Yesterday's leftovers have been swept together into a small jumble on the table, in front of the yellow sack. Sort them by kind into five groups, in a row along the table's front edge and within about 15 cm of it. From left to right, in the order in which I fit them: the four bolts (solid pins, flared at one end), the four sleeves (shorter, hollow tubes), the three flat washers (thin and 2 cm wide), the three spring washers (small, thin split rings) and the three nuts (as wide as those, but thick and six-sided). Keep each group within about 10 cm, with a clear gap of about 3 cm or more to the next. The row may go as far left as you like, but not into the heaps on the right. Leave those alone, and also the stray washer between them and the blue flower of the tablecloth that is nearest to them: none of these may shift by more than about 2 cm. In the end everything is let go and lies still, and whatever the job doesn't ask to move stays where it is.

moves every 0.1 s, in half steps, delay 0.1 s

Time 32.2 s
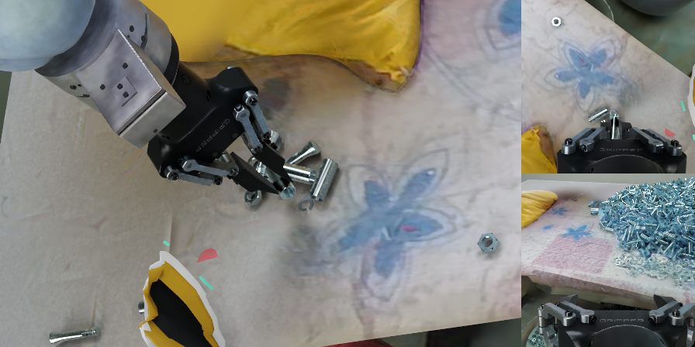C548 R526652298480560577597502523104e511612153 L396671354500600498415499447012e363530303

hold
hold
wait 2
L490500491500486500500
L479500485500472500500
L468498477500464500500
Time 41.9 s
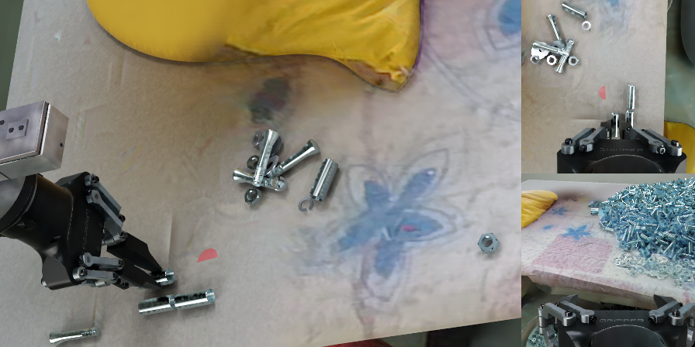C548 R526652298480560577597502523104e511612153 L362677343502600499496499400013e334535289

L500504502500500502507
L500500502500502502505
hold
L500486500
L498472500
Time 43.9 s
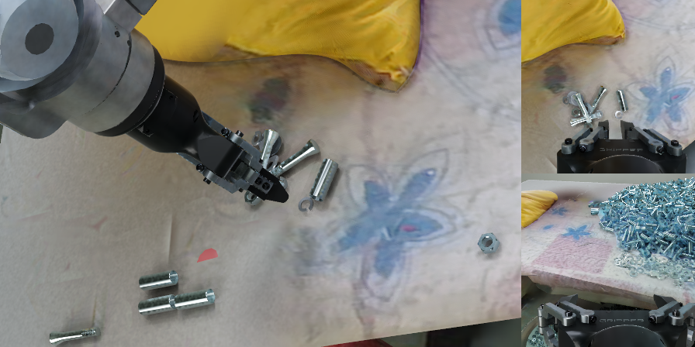C548 R526652298480560577597502523104e511612153 L395672353504600503574500433018e357531301

L526502508500484500500e563478514
L512498510501488504500
L504498510503490504500
L507502507502490502500e537488506
L511502504500488500500e543486505
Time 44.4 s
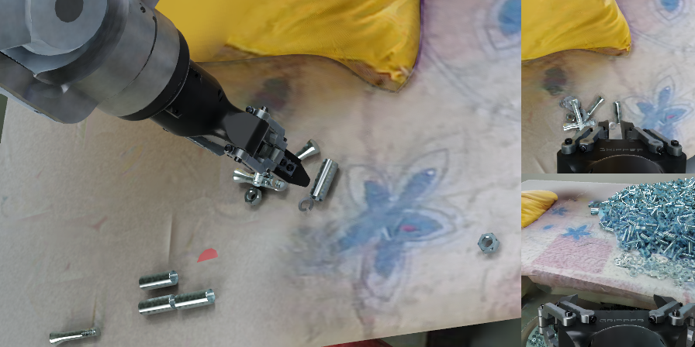C548 R526652298480560577597502523104e511612153 L400672355504600504583499444018e365528303

L505500505500488502500
L502500510500488502500
L505502505500490500500
L503502504500494500500
Le511498502
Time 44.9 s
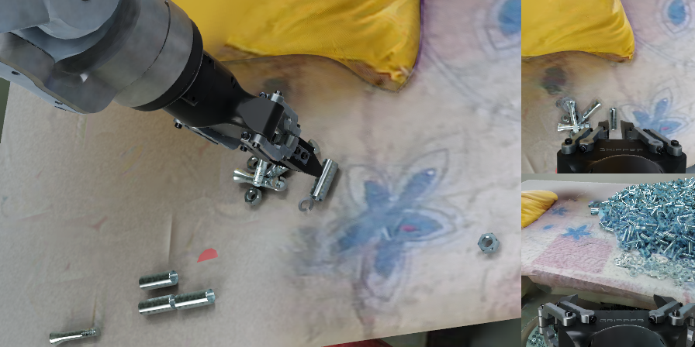C548 R526652298480560577597502523104e511612153 L402672356503600504588499453018e371527304

hold
hold
hold
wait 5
L500512502500502502500
L501524504
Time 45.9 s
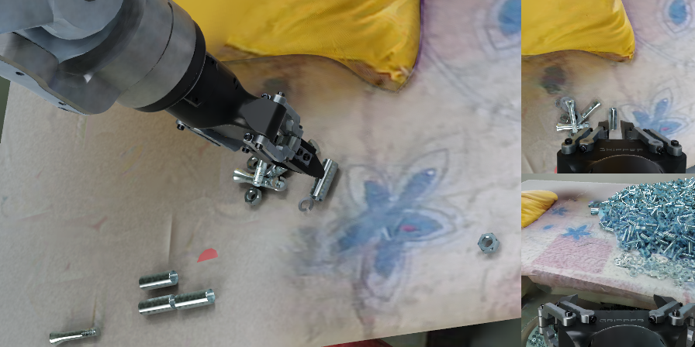C548 R526652298480560577597502523104e511612153 L402673356503600504588499453018e372527305

L500528498
L497522496
L498514498
L498512498
L498508498500502500491
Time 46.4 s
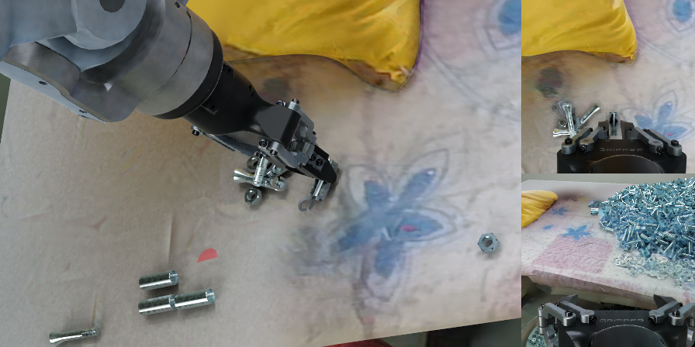C548 R526652298480560577597502523104e511612153 L403677357503600504588500452018e373530306

L498504498500502500491
L500502498500500500493
L497502496
L497504496
L499502496
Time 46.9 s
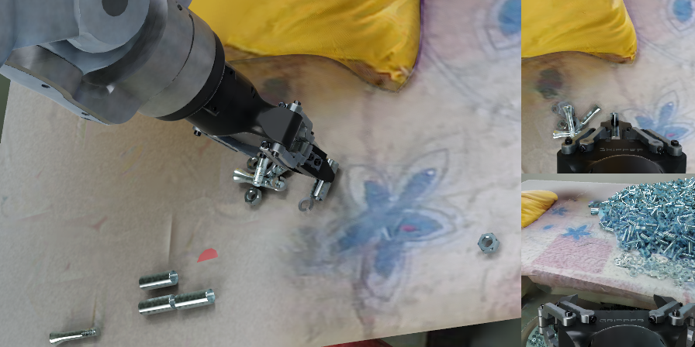C548 R526652298480560577597502523104e511612153 L402677357503600505588500452013e373530306

L499496496500500500506
L499488496
L500470498
L499454504
L501468506
L503488504
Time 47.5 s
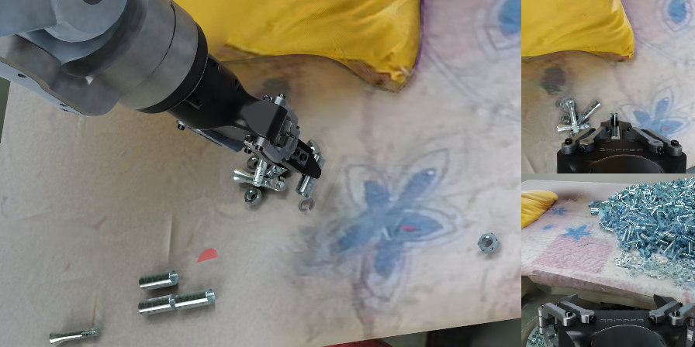C548 R526652298480560577597502523104e511612153 L402672356502600505587500452013e372527304

hold
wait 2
L489498496500514500500
L478500491498528500500
L467498487498534500500
L461498484500538502500
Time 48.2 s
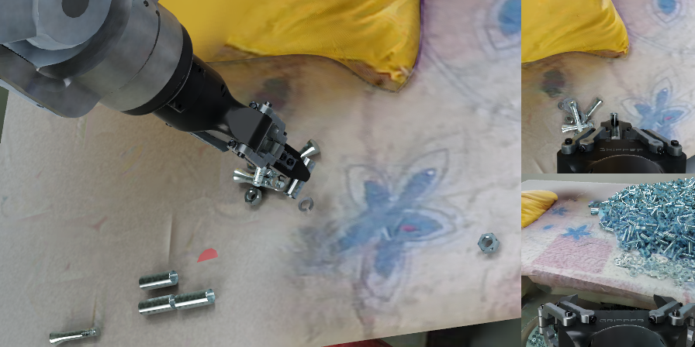C548 R526652298480560577597502523104e511612153 L399672355503600504580500440013e371525303

L459498482500538502500e500480490
L460500480498538500500e507480491
L455498483500538502500
L455498485500538502500
L457498483498538502500
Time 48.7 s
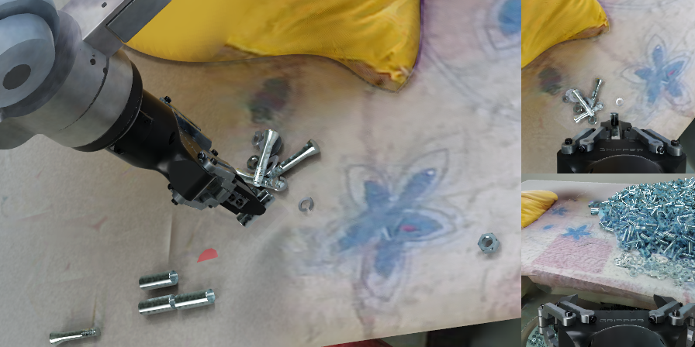C548 R526652298480560577597502523104e511612153 L389672350504600502553500415013e368522301

L459498482500538502500
L459498482500538502500
L458498480498538502500e467496487
L459498482498538502500e463498486
L463500484500536500500
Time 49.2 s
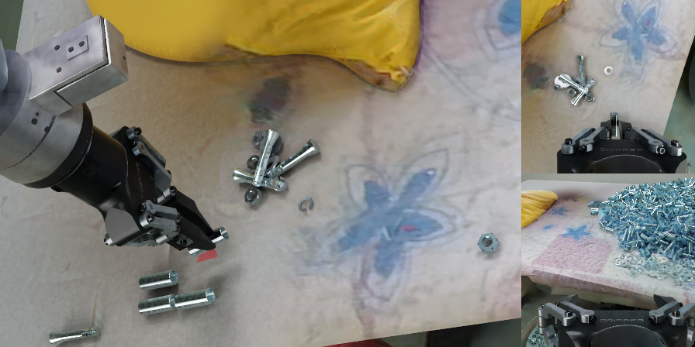C548 R526652298480560577597502523104e511612153 L378672345502600500518500402013e365520299

L472502488500532500500
L476506488498528500500
L487520496500516500500
L494532499
L498528498e487524510
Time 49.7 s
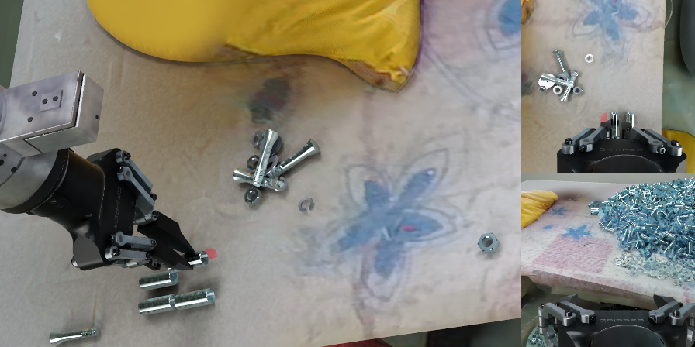C548 R526652298480560577597502523104e511612153 L373674343502600500496500400013e362520298

L500516500e487516504
L503506504500500500514
L500502502500500500509
L500498502500500500505
hold
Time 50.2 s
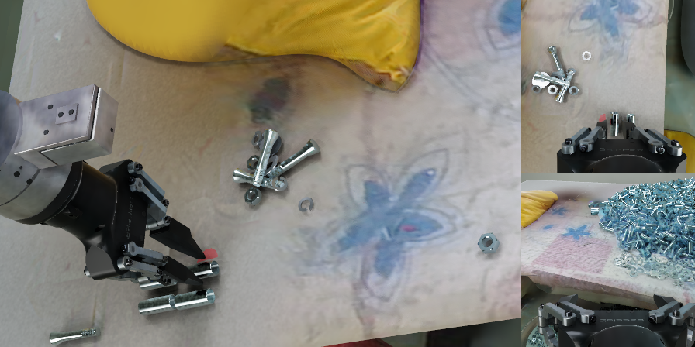C548 R526652298480560577597502523104e511612153 L373677343502600499496499400022e360523299

L500484502
L500470502
L518472511
L535484517
L558492523500498500500
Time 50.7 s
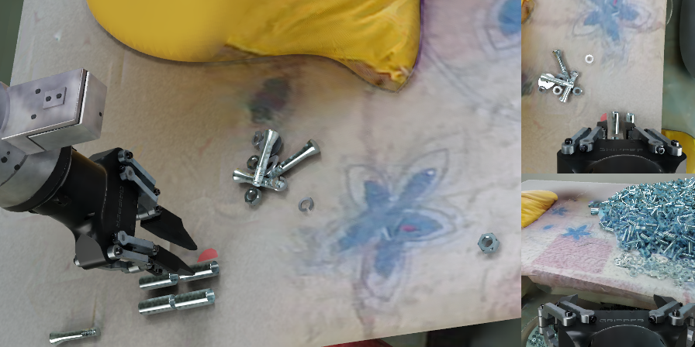C548 R526652298480560577597502523104e511612153 L375673344502600499496499400021e361521298

L565498526e514514514
L550500518e502516510
L545500515502498500500
L539500516
L541502516
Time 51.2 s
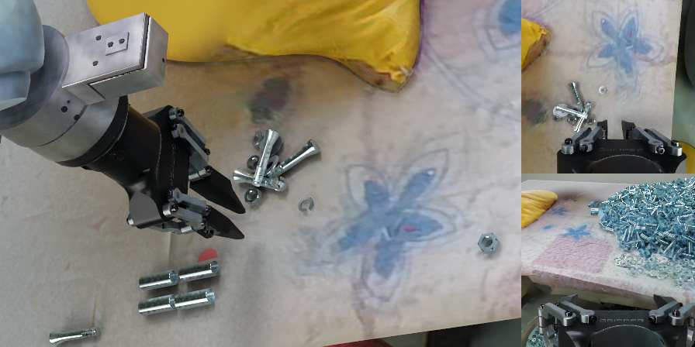C548 R526652298480560577597502523104e511612153 L387672348501600500499500400021e364523301

L531502513e497516507
L524500508e488516504
L521502507500498498500
L517502505
L513504504
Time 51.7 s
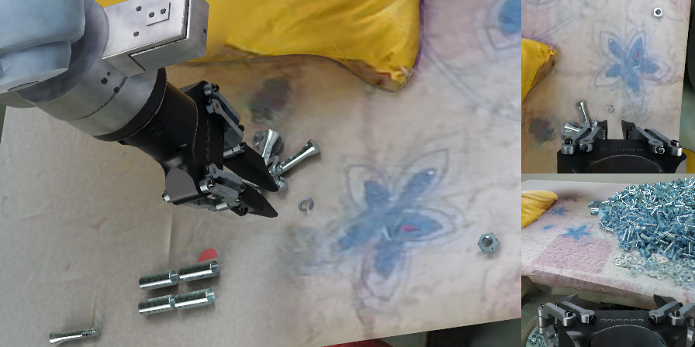C548 R526652298480560577597502523104e511612153 L394672351501600500499500400021e365526302

L515502506
L513502504e492512503
L513502504e490514504
L511504502
L507502503
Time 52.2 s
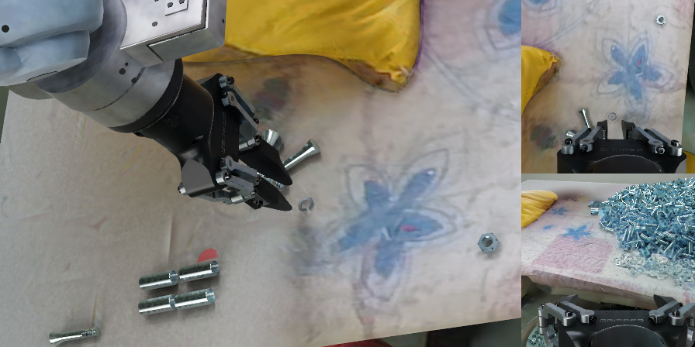C548 R526652298480560577597502523104e511612153 L397673352501600500499500400021e365528303

hold
hold
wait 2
L500514500
L500528502
L500528500
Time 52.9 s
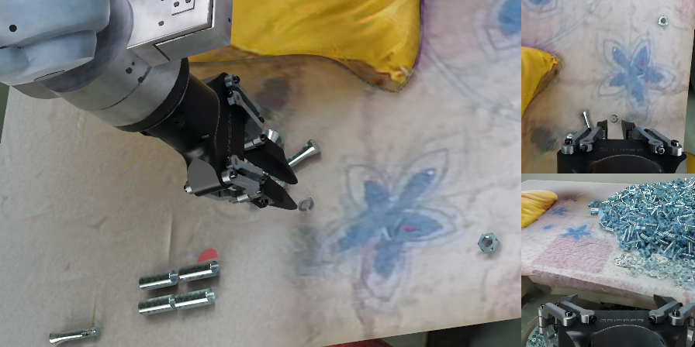C548 R526652298480560577597502523104e511612153 L397675352502600500499500400021e365529304

L500520500
L500512502
L502508502e490512502
L502504502500500500488e490510500
L502502500500498498488
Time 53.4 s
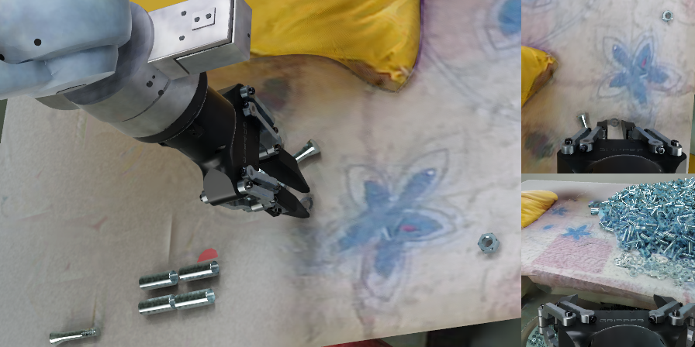C548 R526652298480560577597502523104e511612153 L397678352501600500499500400019e365533305

L500502500500498498492
hold
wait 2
L498494500
L498488500
L500470500
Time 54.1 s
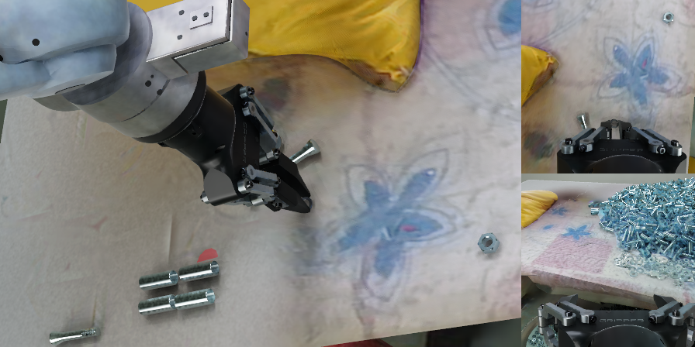C548 R526652298480560577597502523104e511612153 L397678352502600499500499400012e364533305

L500454502
L499466504
L498486502
hold
hold
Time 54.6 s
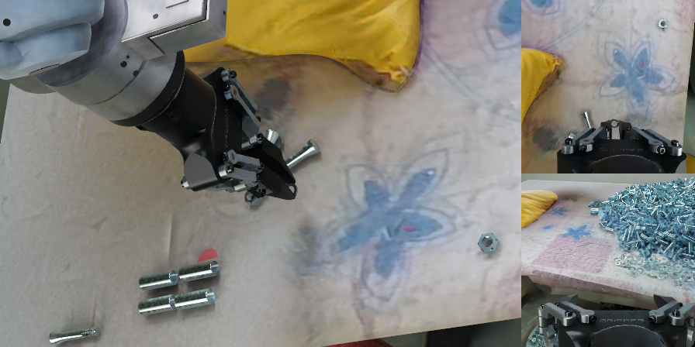C548 R526652298480560577597502523104e511612153 L398673352502600500500500400012e364529303

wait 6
L509500492500514502500
L516500485500526502500
L524500476500534500500
L526500473500538500500e502496498
L528500471500540500500e500498498
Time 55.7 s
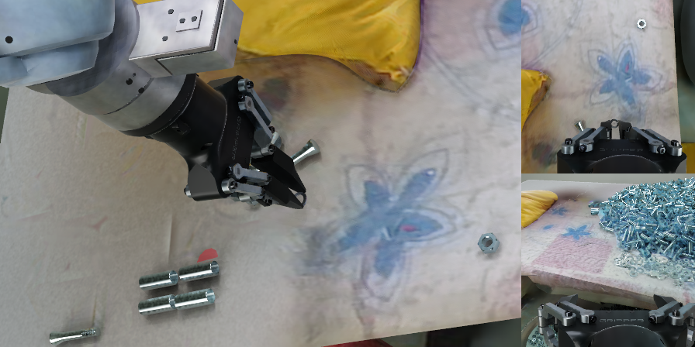C548 R526652298480560577597502523104e511612153 L400672349501600500481500402012e366527303

L534500470500540498500
L529500469498540500500
L530500473500542500500
L528500473500542500500e498502500
L528500471500540500500e492506501
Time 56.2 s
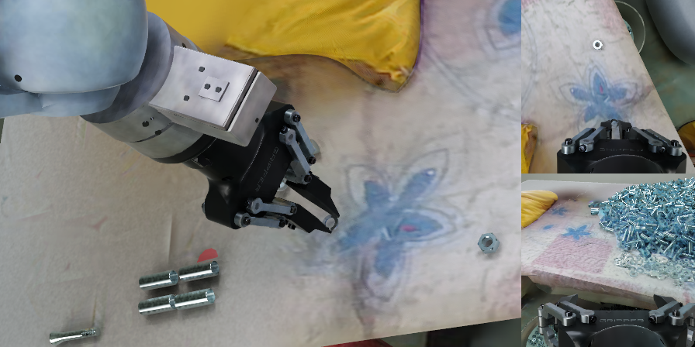C548 R526652298480560577597502523104e511612153 L406672342501600499446500416012e368525303

L535502468498538498500
L533502466498540498500
L527506477500534498500
L518510485500526500500e491516506
L511522492500514500500e484532511
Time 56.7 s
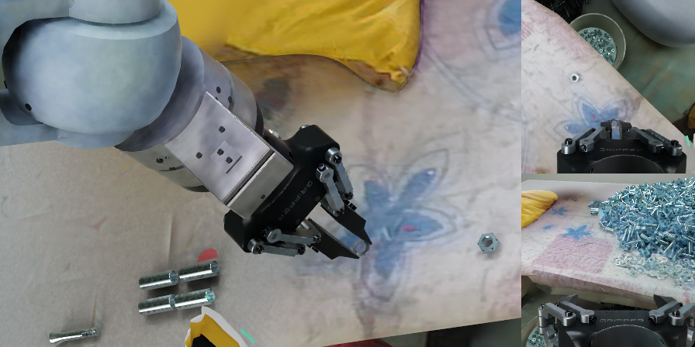C548 R526652298480560577597502523104e511612153 L412673336500600499422500438012e369526303

L511534492
L504528497
L502518500
L502508502500500500506e487518504
L502504500500500500506e482518501
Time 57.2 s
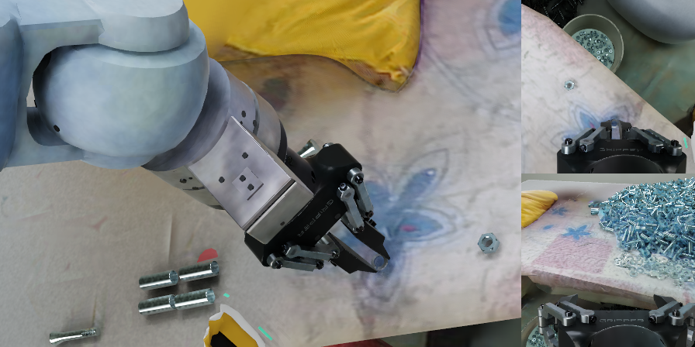C548 R526652298480560577597502523104e511612153 L413678335501600498420499440013e367531305

L506500501500500498505
L506498499
L504484499
L502470500
L494466515502512500494e480486487
